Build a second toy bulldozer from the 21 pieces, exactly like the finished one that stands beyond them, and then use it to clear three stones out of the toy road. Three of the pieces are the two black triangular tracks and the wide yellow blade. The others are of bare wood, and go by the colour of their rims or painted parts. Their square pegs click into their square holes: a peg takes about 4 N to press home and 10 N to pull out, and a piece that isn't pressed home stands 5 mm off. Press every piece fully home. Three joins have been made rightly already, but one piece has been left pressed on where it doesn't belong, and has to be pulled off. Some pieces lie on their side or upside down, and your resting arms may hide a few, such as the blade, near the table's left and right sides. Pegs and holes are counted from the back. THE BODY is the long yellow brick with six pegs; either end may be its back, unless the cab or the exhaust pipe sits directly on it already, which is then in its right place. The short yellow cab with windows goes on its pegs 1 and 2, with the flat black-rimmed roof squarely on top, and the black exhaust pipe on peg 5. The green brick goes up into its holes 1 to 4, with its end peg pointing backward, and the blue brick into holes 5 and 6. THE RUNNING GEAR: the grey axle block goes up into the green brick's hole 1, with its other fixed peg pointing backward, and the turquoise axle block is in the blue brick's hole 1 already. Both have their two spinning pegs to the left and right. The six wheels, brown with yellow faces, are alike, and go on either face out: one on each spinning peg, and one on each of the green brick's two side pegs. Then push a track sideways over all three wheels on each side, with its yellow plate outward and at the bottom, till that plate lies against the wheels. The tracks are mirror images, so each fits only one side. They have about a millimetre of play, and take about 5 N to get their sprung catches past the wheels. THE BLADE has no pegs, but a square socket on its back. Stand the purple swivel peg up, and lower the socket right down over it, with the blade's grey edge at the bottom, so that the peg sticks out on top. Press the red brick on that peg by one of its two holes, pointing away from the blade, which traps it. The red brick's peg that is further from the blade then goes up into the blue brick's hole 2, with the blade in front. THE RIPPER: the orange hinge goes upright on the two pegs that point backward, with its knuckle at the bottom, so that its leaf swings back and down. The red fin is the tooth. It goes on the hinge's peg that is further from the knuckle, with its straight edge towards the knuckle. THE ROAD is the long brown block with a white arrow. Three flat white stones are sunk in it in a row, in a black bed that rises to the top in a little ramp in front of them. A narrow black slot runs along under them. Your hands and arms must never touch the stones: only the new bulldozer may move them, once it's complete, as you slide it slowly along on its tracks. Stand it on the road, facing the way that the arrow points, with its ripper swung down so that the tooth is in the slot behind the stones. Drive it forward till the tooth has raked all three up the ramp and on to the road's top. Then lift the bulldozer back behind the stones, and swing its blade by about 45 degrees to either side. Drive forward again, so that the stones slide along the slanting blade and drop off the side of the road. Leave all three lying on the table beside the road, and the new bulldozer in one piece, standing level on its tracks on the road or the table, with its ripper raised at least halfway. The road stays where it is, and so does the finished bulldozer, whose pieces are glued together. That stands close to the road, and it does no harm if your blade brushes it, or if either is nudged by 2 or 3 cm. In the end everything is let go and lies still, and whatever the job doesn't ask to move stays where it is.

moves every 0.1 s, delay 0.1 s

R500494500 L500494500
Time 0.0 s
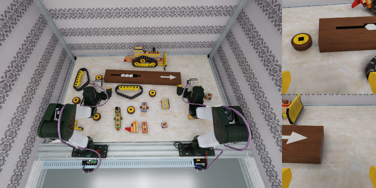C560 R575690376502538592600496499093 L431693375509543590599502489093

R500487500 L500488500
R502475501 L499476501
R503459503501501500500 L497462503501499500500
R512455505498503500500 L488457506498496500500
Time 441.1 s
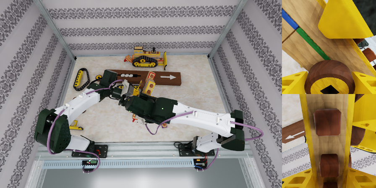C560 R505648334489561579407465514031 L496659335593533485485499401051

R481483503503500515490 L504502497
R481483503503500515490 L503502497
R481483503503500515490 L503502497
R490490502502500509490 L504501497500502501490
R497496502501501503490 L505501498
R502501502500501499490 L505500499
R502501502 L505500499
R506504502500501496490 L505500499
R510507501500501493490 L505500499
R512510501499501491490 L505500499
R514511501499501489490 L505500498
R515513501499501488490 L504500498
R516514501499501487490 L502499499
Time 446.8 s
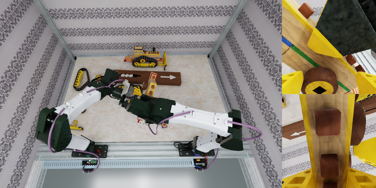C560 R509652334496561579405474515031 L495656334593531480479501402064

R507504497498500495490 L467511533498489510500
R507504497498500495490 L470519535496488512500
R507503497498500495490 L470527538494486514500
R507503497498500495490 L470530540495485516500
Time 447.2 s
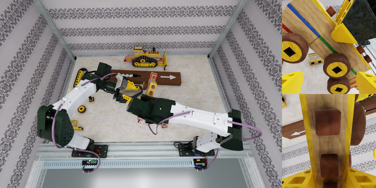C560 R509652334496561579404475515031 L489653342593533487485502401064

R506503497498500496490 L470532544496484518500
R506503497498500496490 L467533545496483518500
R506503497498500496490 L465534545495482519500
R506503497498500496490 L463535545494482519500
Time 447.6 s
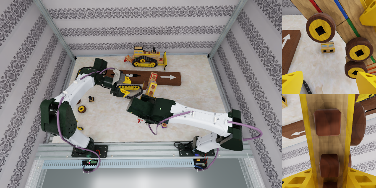C560 R509652334496562579404475515031 L481657354591541498498501400064

R506503497498500496490 L460535544494482519500
R506503497498500496490 L458536543493482518500
R505502498499500496490 L456536540493481518500
R503501498 L454536538492481518521
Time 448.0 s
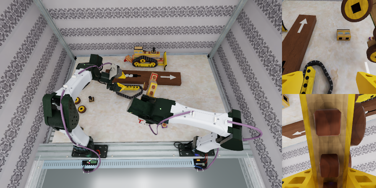C560 R510653334498562578404478515031 L473662366586550509510500400064

L453536537492481518521
L451535537491481518511
L449537534491481517500
L447537532490481517500
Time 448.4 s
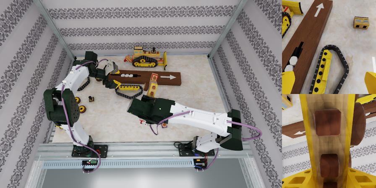C560 R510653334499563578403479515031 L464666375580557517520501402084

L446537529490481517500
L444537528490481517500
L443537525489481516500
L442537524489481516500
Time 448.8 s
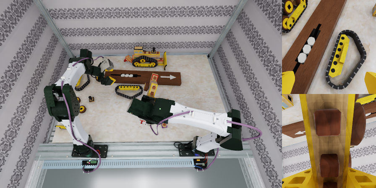C560 R511653334499563578403480515031 L451671385571566525533500406084

L440537522489481516500
L439537519489481516500
L439537517489481515500
L438538515488480515500
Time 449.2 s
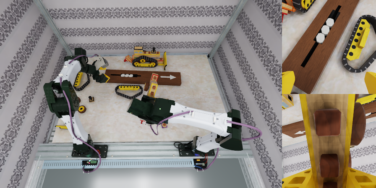C560 R511653334500563578403480516031 L439676392562573531544501410084

L437538513488480515500
L436538511488480515500
L437539509488481514500
L441539507488482514500
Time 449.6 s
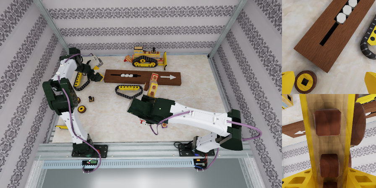C560 R511653334499562578403479516031 L427681396553578534553501415084

L446538504488483513500
L452535502489485512500
L462529499490487510500
L471530499492489508500
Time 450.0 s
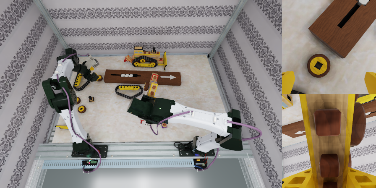C560 R511653334499562578403479516031 L417686399544582535560501420084

L477531499492490507500
L480533500492491506500
L481535500492491506500
L482535501493491506500
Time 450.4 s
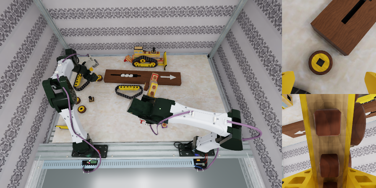C560 R511653334499562578403479516031 L416689399544583534562499421084

L483533503494492507500
L483533503495492507500
L483534502494492507500
L483532501494492507500
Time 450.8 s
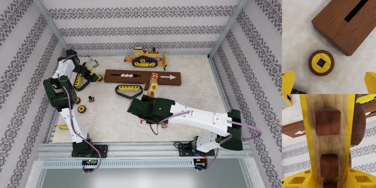C560 R511653334499562578403479516031 L416690400543583534562500422084

L484530499494492507500
L484529499494493507500
L484529498494493507500
L484528498494493506500
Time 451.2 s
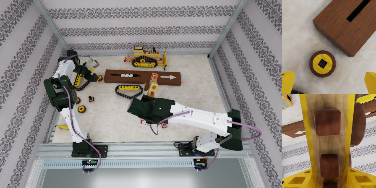C560 R511653334499562578403479516031 L416691401543583534563500422084

L484528498494493506500
L484528498494493506500
L484528498494493506500
L484528498494493506500
L485525497494493506500
L487517498496495505500
L490507500498497504500
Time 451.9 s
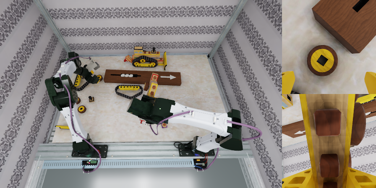C560 R511653334499562578403479516031 L414698400540586531566497425084

L492501501500498504500
L493501501500498503500
L494500501500498503500
L494500500500498503500
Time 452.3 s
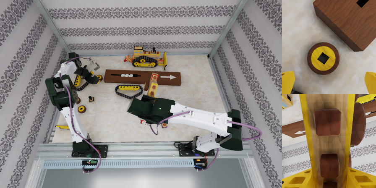C560 R511653334499562578403479516031 L414698400539586532566498425084

L494500500
L494500500
L494500499
L495500499
L495500499
L495500499
L494500499
L494500499
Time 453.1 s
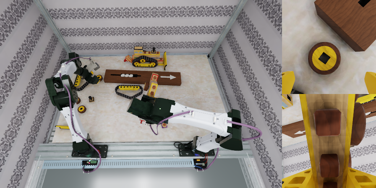C560 R511653334499562578403479516031 L413698400538587532567498426084

L495499500
L496498500
L497498500
L502509503500500501500
L506518505
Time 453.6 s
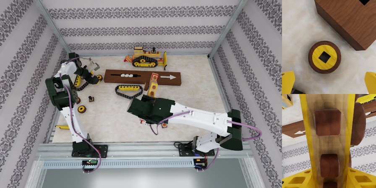C560 R511653334499562578403479516031 L413698400538587532567498426084

L505519504499500500500
L507523505
L507520507499500501500
L505515507
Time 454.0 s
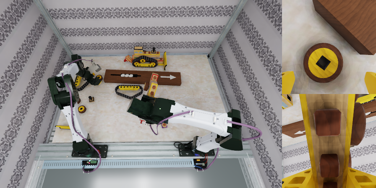C560 R511653334499562578403479516031 L415705402538587531567497426084

L505513507
L504512506
L503512505
L503512504
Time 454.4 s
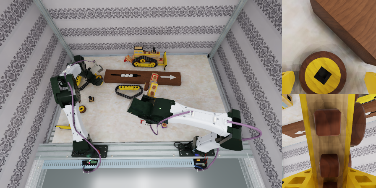C560 R511653334499562578403479516031 L417708403538587531567497426084

L502509503
L500507502
L500506500
L499502500
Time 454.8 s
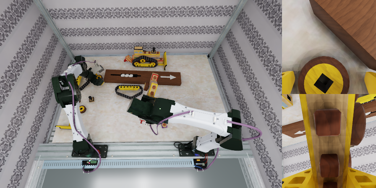C560 R511653334499562578403479516031 L417709404538587532567498426084

L497498501500499501500
L497498501
L498499501
L498499501
L498499501
L498499501
L498499501
L498499501
L498499501
L498499501
L498499501
L498499500
L498499500
L498499500
L498499500
L498499500
L498499500
L498499500
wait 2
L500499500500500501460
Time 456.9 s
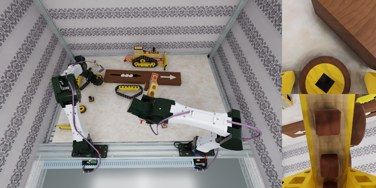C560 R511653334499562578404479516031 L417709404537587532568498426084

L501499500500500500460
L502498499500501499460
L503498499500501498460
L503498499500501498460
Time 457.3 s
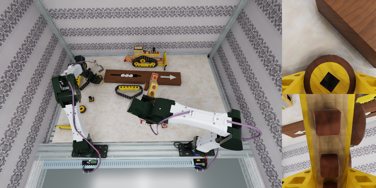C560 R511653334499562578404479516031 L416709405535588533568500427051

L503498499500501498460
L503498499
L503498499
L504498499
L503498499
L503498500
L503498500
L503498500
L503498500
L503498500
L503498500
L503498500
L503498500
L503498500
L502498500
L501498500
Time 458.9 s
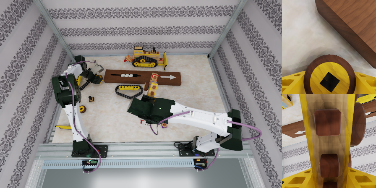C560 R511653334499562578404479516031 L416709405536587533568499427051

hold
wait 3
R502501500499502504490
R503501500498505508490
R504502499497509513490
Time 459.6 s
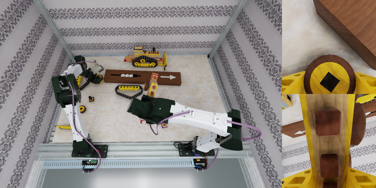C560 R511653334499562578404478517031 L417709405537587533568499426051

R506502498496512517490
R508503498495514521490
R509503497494514523490
R510503495493515524490
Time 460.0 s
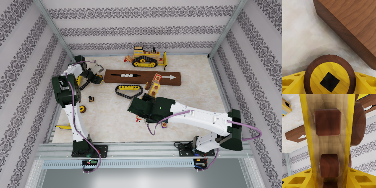C560 R511653335500563577410467527031 L417709405537587533568499426051

R510503494493515525490
R510504493493516525490
R510506493493516525490
R510506493493516525490
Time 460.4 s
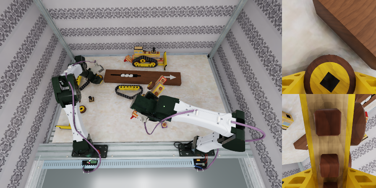C560 R514653335498566575425450543031 L417709405537587533568499426051

R510506493493516525490
R509505493493516526490
R508505493493516527490
R507505493493516527490
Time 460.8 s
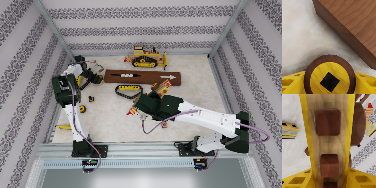C560 R517654334498569572443439556031 L417709405537587533567499426051

R505504494493516527490
R503504495493516528490
R502504495493516528490
R502504494494516529490 L500492500
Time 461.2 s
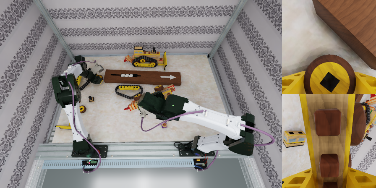C560 R520655334496572570466434566031 L417709405537587533567499426051

R501503494494516529490 L500484500
R500503494494516529490 L502470501
R499502495494516529490 L504457501501499500490
R497502495495512524490 L503461500
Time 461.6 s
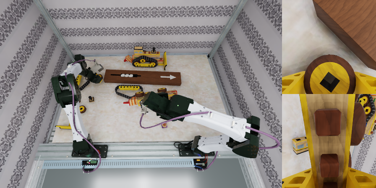C560 R523656333494573568490432573031 L417705405537587532567498426051

R496502495495511522490 L512459499502496500490
R496501496496510522490 L521458500502493499490
R496502496496510522490 L528457501502491498490
R497501496496511523490 L532456501502489498490
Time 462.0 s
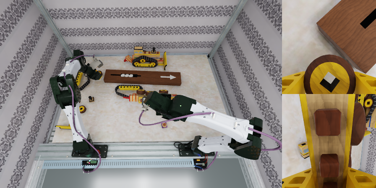C560 R524657332492574567507434575031 L422694406538586534569499428051

R496500496496511523490 L530457501502486497490
R496500496496511523490 L527460500502485497490
R496501496496511523490 L526463498502484497490
R496501496496511523490 L527465497502483496490
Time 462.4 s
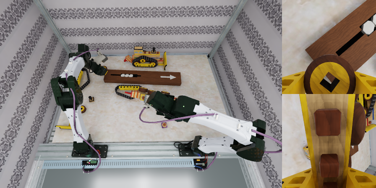C560 R526657332491575566524438574031 L433682406539583539575496433051

R495500496496511523490 L526468498503483496490
R494500496496511524490 L529470499505482494490
R494500496496511524490 L530471500506482493490
R494500497496510524490 L530472501507482492490
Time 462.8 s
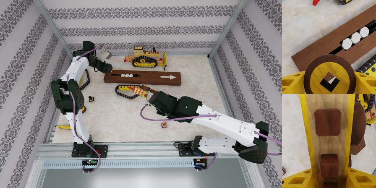C560 R527658331489575565540444572031 L445675402539582542581490442051

R494500497496511524490 L531471502509481491490
R494500497496511524490 L531471500510480489490
R493499497497510523490 L527472501510482489490
R493499497496511524490 L527469501510482487490
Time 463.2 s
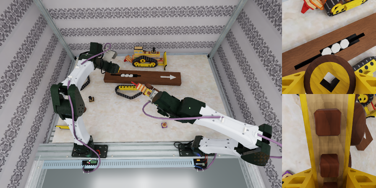C560 R528659331487576564554451569031 L455670398541578547586484451051

R493499497496512525490 L528468501511481485490
R493499497497511523490 L523472501510483487490
R493499497497511524490 L525470498510483485490
R493499497497512525490 L526467497511483483490
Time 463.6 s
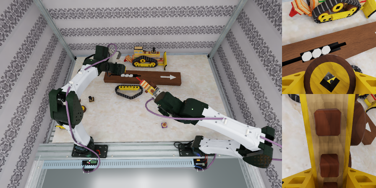C560 R530659330486576564569461561031 L467665393545571554588473461051

R492499498497510523490 L519470498510485485490
R492499498497511524490 L521467496510485482490
R492499498496512525490 L522465495510484480490
R491499497497509522490 L517471497509486483490
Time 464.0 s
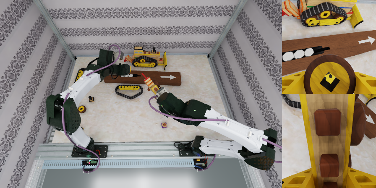C560 R531660330484575564581473552031 L475661387549564559587461470051

R492498497497510522490 L519468493509487481490
R491498498497510523490 L519465491509486478490
R492498498497510523490 L521465484508486475490
R492498498498509522490 L523461482508486472490
